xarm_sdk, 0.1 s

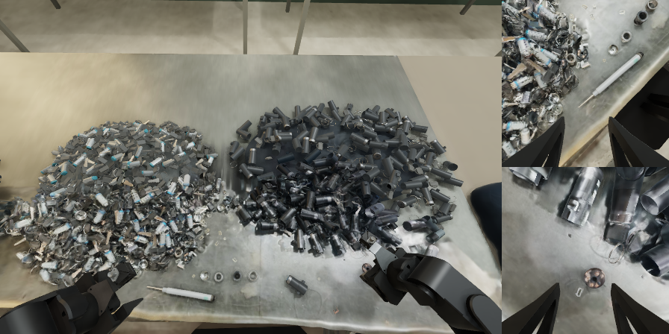R 388 -298 39, 14 12 -98, 63 -78 0, 52. L 353 239 125, 28 -32 -91, -77 -64 0, 45. Camera 361 13 646, 46 -3 -89, -1 -100 2
right.set_servo_cartesian([388.4, -298.3, 38.6, -179.9, -10.7, 38.8])
right.set_gripper_position(441)
left.set_servo_cartesian([352.9, 238.9, 124.8, -179.8, -25.1, -50.1])
left.set_gripper_position(386)

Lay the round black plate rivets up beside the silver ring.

right.set_servo_cartesian([389.6, -300.3, 39.8, -180.2, -10.7, 38.6])
right.set_gripper_position(437)
left.set_servo_cartesian([353.0, 239.0, 124.6, -179.7, -25.1, -50.1])
left.set_gripper_position(392)
